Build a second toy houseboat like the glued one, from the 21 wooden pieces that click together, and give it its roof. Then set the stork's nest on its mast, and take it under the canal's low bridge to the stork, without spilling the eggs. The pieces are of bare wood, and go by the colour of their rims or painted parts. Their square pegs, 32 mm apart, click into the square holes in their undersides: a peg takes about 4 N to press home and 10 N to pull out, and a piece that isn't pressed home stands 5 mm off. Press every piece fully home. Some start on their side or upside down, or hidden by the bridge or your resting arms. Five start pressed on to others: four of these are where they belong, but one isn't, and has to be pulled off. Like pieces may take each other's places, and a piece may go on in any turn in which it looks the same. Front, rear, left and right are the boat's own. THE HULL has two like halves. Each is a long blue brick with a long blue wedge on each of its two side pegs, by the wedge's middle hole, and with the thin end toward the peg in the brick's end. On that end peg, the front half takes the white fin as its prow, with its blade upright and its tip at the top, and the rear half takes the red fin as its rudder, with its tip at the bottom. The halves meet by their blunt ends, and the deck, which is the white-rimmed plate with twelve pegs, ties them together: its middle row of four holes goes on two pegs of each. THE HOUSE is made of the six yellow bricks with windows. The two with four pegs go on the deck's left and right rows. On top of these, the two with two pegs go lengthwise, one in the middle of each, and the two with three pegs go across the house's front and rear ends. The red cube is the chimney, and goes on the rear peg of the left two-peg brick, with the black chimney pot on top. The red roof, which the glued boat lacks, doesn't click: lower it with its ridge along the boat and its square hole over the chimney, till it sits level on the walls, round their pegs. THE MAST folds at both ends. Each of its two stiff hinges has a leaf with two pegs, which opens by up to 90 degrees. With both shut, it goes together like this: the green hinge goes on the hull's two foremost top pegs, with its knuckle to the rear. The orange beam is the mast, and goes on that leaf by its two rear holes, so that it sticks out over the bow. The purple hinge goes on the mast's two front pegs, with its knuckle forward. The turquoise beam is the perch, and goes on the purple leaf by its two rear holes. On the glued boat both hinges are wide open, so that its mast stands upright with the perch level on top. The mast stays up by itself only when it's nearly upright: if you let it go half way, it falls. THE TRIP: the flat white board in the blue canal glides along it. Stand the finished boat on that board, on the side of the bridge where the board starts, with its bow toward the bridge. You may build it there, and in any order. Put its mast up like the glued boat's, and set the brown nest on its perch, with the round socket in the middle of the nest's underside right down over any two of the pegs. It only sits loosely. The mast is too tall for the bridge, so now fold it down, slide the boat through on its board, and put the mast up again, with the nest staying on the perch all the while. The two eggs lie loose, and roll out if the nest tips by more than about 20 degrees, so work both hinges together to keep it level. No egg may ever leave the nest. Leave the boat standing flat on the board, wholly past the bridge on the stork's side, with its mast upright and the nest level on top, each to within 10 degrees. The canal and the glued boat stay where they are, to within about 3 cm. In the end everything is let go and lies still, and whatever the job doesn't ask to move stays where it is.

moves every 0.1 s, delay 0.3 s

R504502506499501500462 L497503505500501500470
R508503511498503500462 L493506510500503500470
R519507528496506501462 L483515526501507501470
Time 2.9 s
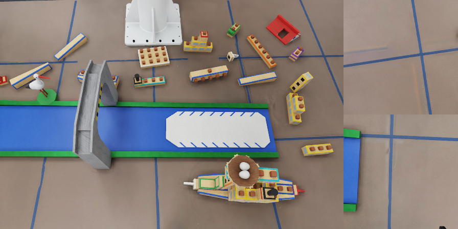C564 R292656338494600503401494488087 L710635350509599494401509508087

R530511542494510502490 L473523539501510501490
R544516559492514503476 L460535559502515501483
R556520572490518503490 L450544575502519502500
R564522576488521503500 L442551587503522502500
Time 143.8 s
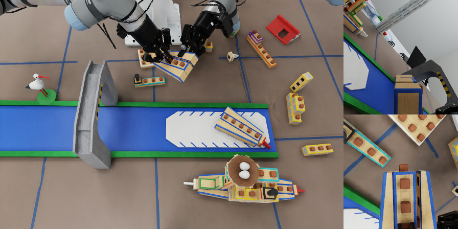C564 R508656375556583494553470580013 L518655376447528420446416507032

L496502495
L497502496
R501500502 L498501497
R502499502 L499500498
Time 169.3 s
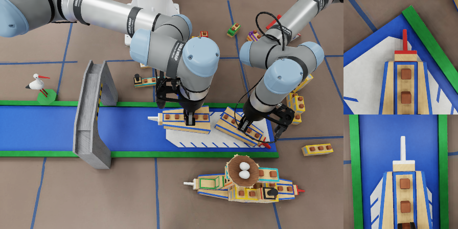C564 R523668327501600502499498600013 L575685327500600499444500417031

L502501500
L502501500
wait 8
L499500500500500500469
L499500500500500500469
L499500500500500500469
hold
L499500500500500500482
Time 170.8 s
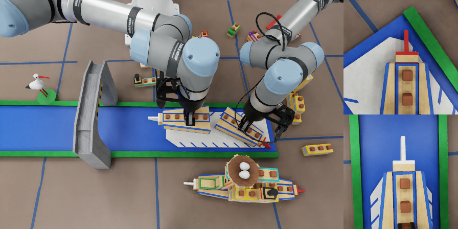C564 R523668327501600502499498600013 L575685327500600500444500417031

L499500500500500500486
L499500500500500500486
L500500500500500500486
L500496500
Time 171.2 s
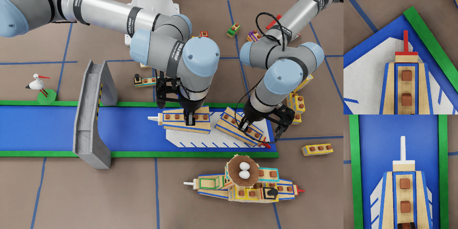C564 R523668327501600502499498600013 L575685327501600500444500417014

L500493500500498500490
L500493500500491500490
L500493500500484500490
L501495500500475500490
L501496500500469500490
L500497500500465500490
L500498500500462500490
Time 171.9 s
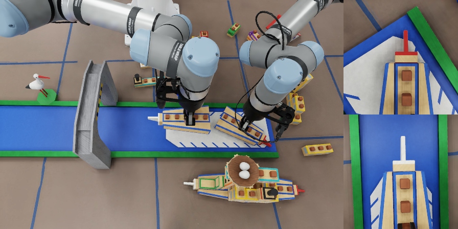C564 R523668327501600502499498600013 L575685327501600500449500414014

L500498500500464501490
L500499500500466501490
L500501500500475501490
L501504499500483500490
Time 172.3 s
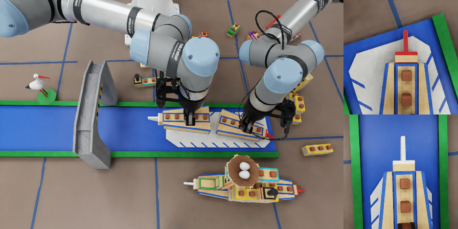C564 R523668327501600502499498600013 L575684328501600500475500403014

L501504499500490500490
L501504499500495500490
L500502500
hold
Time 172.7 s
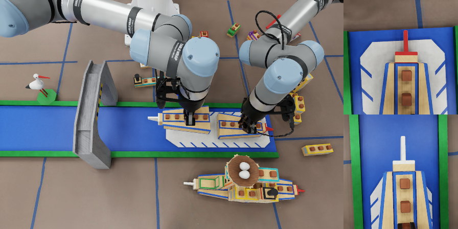C564 R523668327501600502499498600013 L575685328501600500499500400014

hold
hold
hold
R506503500 L501500500500500500516
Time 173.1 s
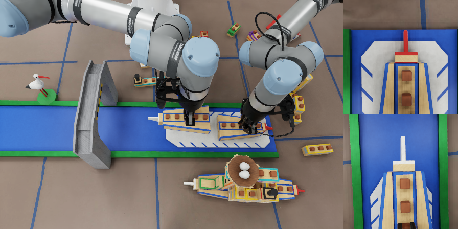C564 R523668327501600502499498600013 L575685328501600500501500400014

R511505500 L501500500500500500516
R524516500 L501500500500500500516
R538525501 L500500500500500500516
R536534501 L500493500500500500510
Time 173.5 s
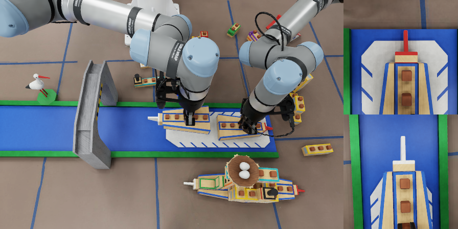C564 R523669326501600502499498600013 L575685328501600500501500400014

R531540501 L500485499
R522536501 L498470503499505502500
R515532501 L497456506499509503500
R510521501 L491459517498522507500
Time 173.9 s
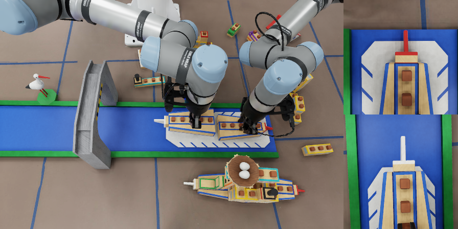C564 R530676327501600502499498600013 L575685328501600500501500400030

R507513501 L486465526497534511500
R505506501 L481474537496546515500
R504502501 L477480544496556518500
R503499501 L477484545496556518500
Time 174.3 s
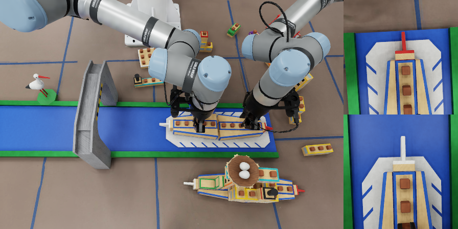C564 R533683327501600502499498600013 L574676330497600500490499401030

R503498501 L477487545496554518500
R503498500 L481490536497544514500
R503498500 L485493528497534511500
R503498500 L490495519498522507500
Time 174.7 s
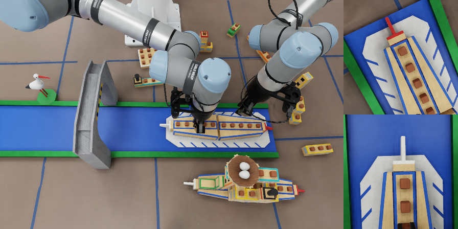C564 R533684327501600502499498600013 L569672338484599500454493412030

R503498500 L494497511499513505500
R503498500 L496499506499507503500
R503498500 L498499503500503501500
R502498501 L499500502
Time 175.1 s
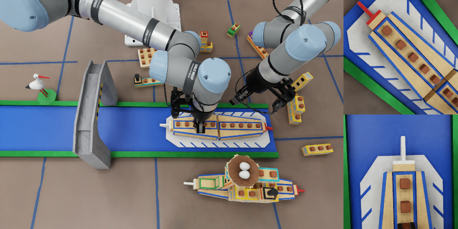C564 R533684327501600502499498600013 L565670346475597504430485430030

hold
hold
hold
hold
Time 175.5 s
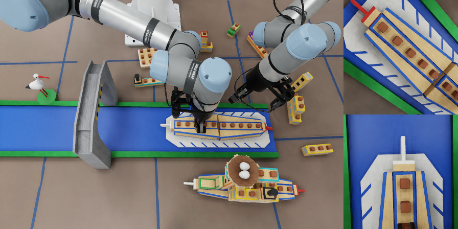C564 R533684327501600502499498600013 L565669346474596505428483433030

hold
hold
hold
R499502499
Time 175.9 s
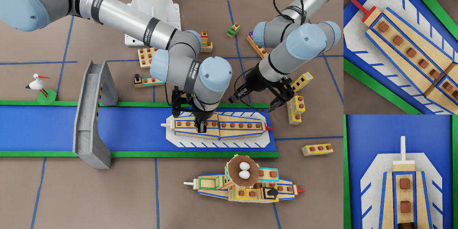C564 R534683327501600502499498600013 L565670347474596505427484433030

R499502499
R501503499
R503504499500501501490
R505503499
R507501499
R506500500
R505500500
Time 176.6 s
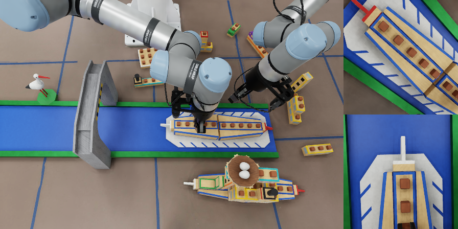C564 R533684327501600502499498600013 L565670347474596505427484433030

R504499500
R503499500
R503499500
R502499499
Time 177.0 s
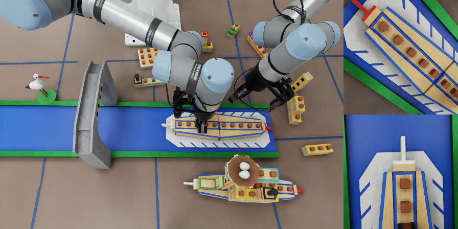C564 R534685327500600502500498600013 L565670347474596505427484433030

R502499499
R502498499
R502498499
R502498500
R502498500
R502499500
R501499500
R501499500
R501499499
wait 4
R501499499
hold
hold
hold
R500499499500500500516 L500500500500500500522
R500500499500500500516 L500500500500500500522
R500500499500500500516 L500500500500500500522
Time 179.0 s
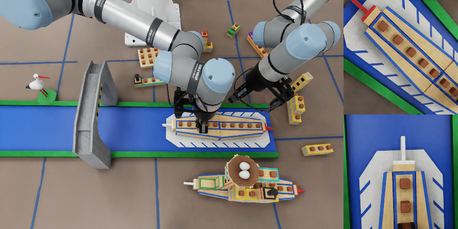C564 R535685327500600502500498600013 L565670347474596505427484433029

R500500499500500500516 L500500500500500500521
R500493499500500500508 L500500500500500500508
R499487500
R496472503500497501500
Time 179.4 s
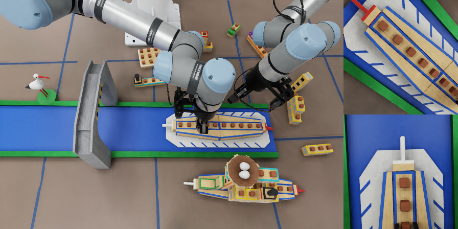C564 R535684327500600502500498600025 L565670347474596505427484433047

R492458507500494501500
R475459521499484502500
R460463535499474503500
R443468553498461503500 L496501504500501500500
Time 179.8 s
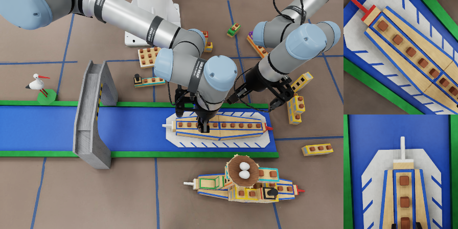C564 R536681327500600502499498600029 L565670347474596505427484433051

R429473567498451504500 L491501508501502500500
R418476576497443504500 L478502520502505500500
R411477579497438505500 L465503532503508499500
R407479576496435504500 L447505548504512499500
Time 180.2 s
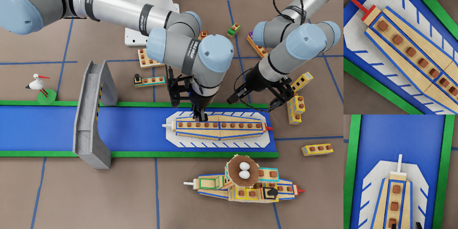C564 R528671333499600500480499598029 L565670347474596505427484433051

R405481572495433504500 L433507562506514498500
R405483564494432503500 L421508573507517498500
R405486557494432502500 L413509580508518497500
R405487551494432501500 L409509585508519497500
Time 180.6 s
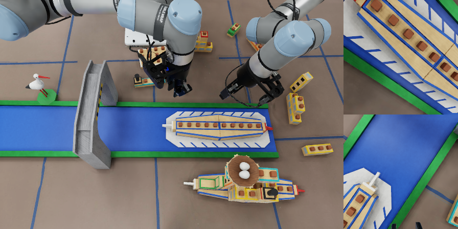C564 R509666351496600496435501576029 L557671353475596509424486437051

R406488548494432501500 L407509587508520497500
R406489545494432500500 L406508588508520497500
R407489544493431500500 L406508589508520497500
R408489541493431499500 L407508588508520497500
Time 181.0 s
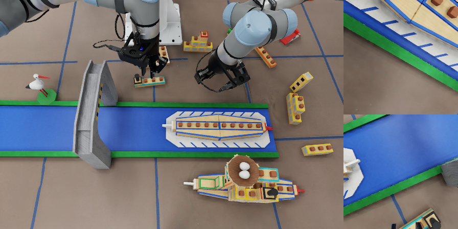C564 R486662365499599490404502529029 L537673371479596518415491448051

R408488539493431499500 L409508587508520498500
R409487534494432498500 L418508578507518498500
R409486530494432498500 L427507570507516498500
R410485525495432497500 L443505554505512498500
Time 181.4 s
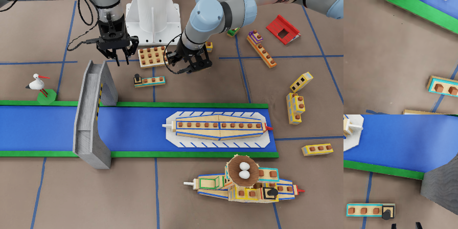C564 R464660374507599486404503473029 L514675391485595528408496462051

R410484520495432497500 L457504541504509499500
R411484514496432496500 L473502527502506499500
R412483510496433496500 L484501516501504500500
R420484506497439496500 L491501509
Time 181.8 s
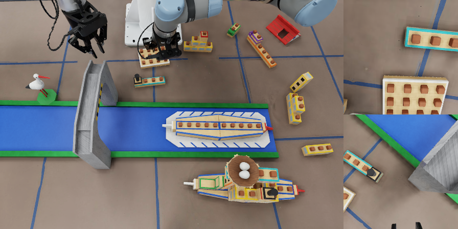C564 R442657381516598488434502425029 L496677408491593535403500475051

R428485503498446496500 L495500505
R444488502498458497500 L497500503
R457492501499468498500 L499500502
R472495500499480498500
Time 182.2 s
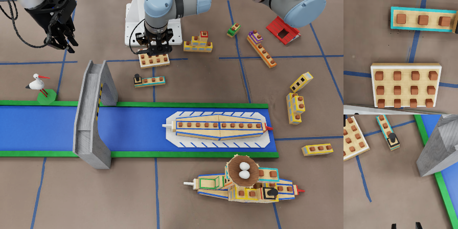C564 R422654383524597496483501401029 L491677413492593536402501478051

R483497500500488499500
R490499500500494500500
R494500501
R496500501
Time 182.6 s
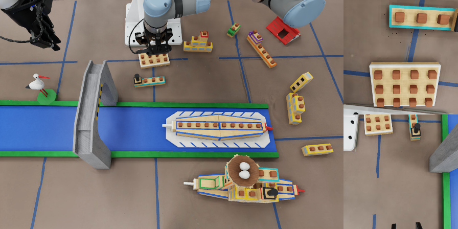C564 R411651383526596503513499401029 L491677413493593536402500479051

R497501501
R497501501
R498500501
R498500501
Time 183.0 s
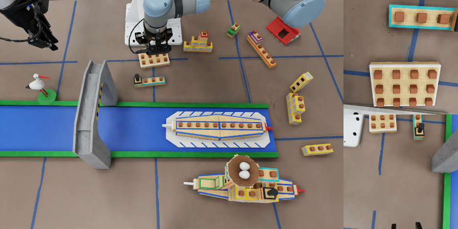C564 R409651383527596504517499401029 L491677413493593536402500479051

R498500501
R498500501
R498500501
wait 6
L500506498
L500512496
L501526493
L501538491
L501542495
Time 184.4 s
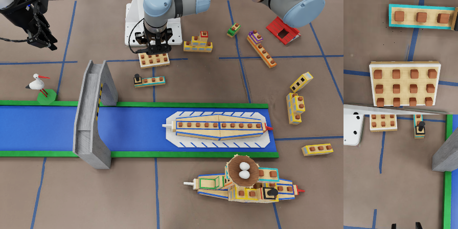C564 R409651383526597504517499401029 L491678413493593536402500479051

L500544500
L500537503
L499530506
L499520505
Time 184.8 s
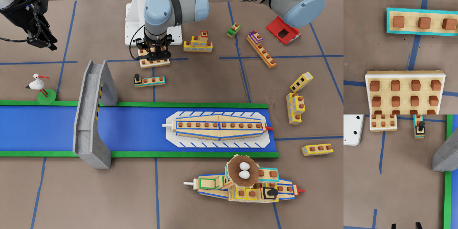C564 R409651383526597504517499401029 L491685412493593536402500479051

L499512504
L500507502
L500504501
L500502501
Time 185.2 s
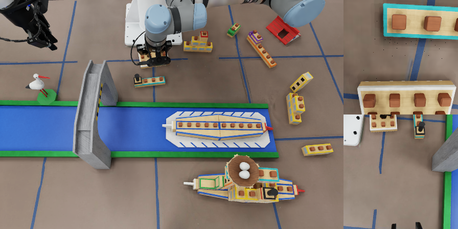C564 R409651383526596504517499401029 L491692412493593536402500479051

hold
hold
hold
hold
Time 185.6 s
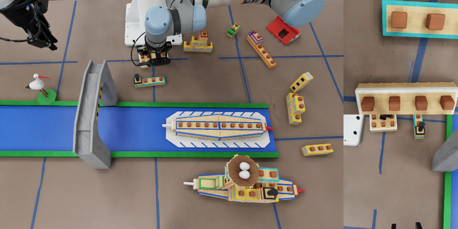C564 R409651383526596504517499401029 L491694413493593536402500479051

L500498500501500499460
L500499500501500499460
L500499500501500499460
hold
L500499499500500500460
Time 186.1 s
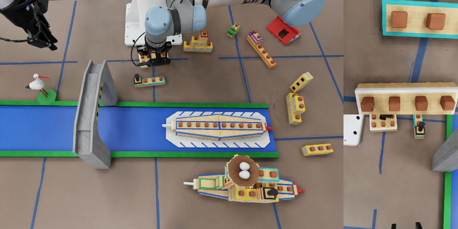C564 R409651383526596504517499401029 L491694413493593536402501479051

L500499499500500500460
L500499499500500500460
hold
hold
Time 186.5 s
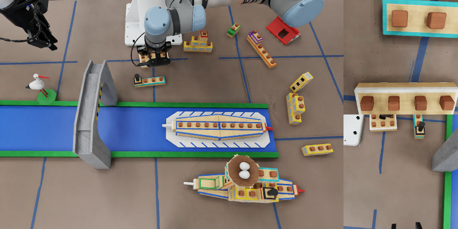C564 R409651383526596504517499401029 L491694413493593537402501479046

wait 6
L500495499
L500490499
L500479499
L499469499
L499467499
L498469499
L498477498
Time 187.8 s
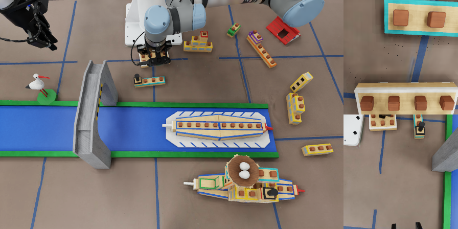C564 R409651383526596504517499401029 L491692413494593537402502479046

L498485498
L498490498
L499494498
L499496499
